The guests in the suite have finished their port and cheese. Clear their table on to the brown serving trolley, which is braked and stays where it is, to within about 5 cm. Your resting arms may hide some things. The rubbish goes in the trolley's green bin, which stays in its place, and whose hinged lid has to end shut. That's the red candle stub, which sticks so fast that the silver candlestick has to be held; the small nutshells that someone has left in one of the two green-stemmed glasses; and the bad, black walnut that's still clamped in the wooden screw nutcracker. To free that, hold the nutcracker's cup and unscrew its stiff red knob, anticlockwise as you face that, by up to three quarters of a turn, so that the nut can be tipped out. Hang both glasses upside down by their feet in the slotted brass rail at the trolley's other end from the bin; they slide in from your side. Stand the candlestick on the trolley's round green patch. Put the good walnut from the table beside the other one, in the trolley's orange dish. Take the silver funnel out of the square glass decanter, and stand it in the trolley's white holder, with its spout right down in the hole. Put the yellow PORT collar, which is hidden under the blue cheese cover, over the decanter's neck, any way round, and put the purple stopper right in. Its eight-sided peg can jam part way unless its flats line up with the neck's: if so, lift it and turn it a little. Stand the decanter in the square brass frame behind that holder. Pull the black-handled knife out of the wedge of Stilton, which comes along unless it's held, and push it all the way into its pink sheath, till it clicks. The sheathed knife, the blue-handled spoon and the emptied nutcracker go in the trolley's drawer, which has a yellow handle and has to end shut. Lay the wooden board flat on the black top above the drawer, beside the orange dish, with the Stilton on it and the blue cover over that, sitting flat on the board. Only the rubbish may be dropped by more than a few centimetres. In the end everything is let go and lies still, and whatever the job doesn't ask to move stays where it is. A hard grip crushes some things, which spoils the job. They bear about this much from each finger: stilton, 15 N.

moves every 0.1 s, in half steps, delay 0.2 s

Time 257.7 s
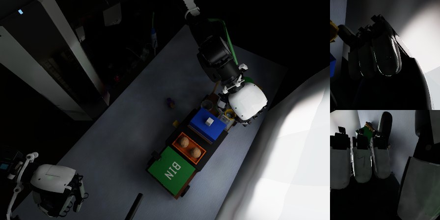C565 R430642238503594466401500490046 L559642310477594474573499431036

L498516500
L498516498
L498516498
L498516498
L498518498
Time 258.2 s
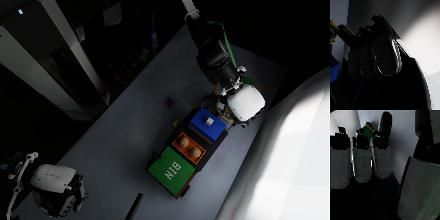C565 R430642238503594466401500490046 L559645310477594474573499431036

L498516498
L498510498
L498504498
hold
hold
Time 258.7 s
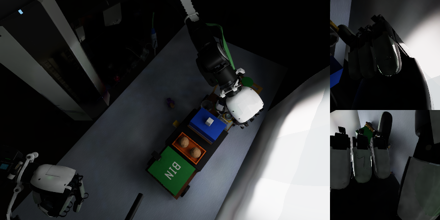C565 R430642238503594466401500490046 L559647309477594474573499431036

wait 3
L500502500502500500519
L500500500502500500519
L500500500500498500516
L500500500500498500510
L502500502502500500507
L500500500500500500506
L498500498498500502505
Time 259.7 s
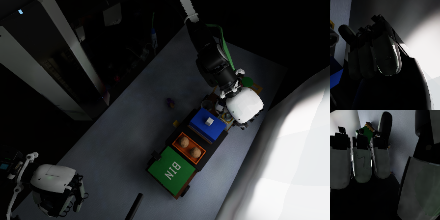C565 R430642238503594466401500490046 L559648310477594476572500431045

L500500500500500500505
hold
hold
hold
hold
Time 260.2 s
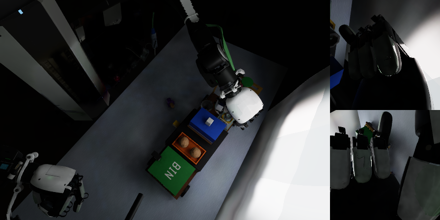C565 R430642238503594466401500490046 L559648309477594475573500431046

L500460500
L498418500
L492426503497514492500
L490458519498526484500
L481494538500532482500
L478500544500534482500
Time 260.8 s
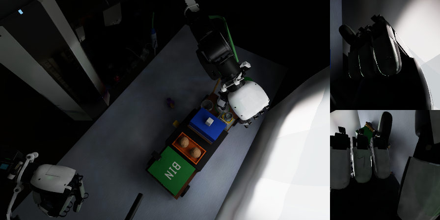C565 R430642238503594466401500490046 L557636309481596478565496424046

L474504545501534480500
L472502547501532480500
L470504548503534478496
L468506548501534480500
L467506550501534480500
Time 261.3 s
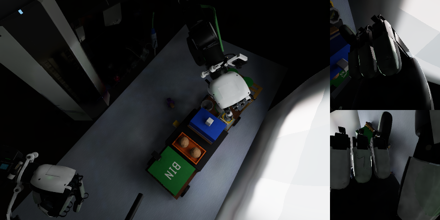C565 R430642238503594466401500490046 L551637318493599484538488408046

L467504550501534480500
L467504550501534478500
L466504548501534478500
L459512537500534482500
L458516527501534480500
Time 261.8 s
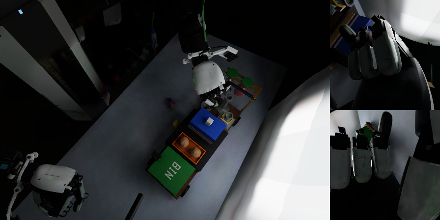C565 R430642238503594466401500490046 L542639328507599484507484402046

L457524519501534480500
L452528510500536484500
L453534508500536484500
L453534506498536482500
L450538510498536484500
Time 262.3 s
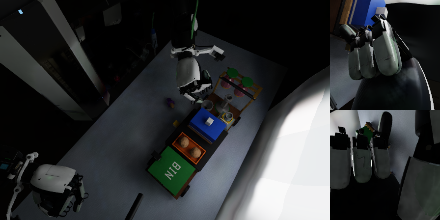C565 R430642238503594466401500490046 L533643331521596481474486404046

L448540509498536486500
L450542514496536485500
L451542518494536485500
L449544522494536485500
L449546524494536487500
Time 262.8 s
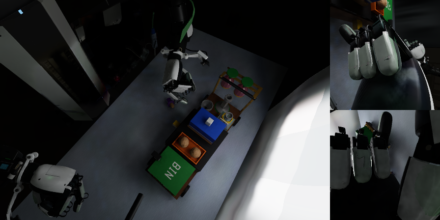C565 R430642238503594466401500490046 L522651334529591470444490418046

L448546528494536487500
L450544528492536487500
L467530520495522493500
L473526519495518495500
L475522519493518493500
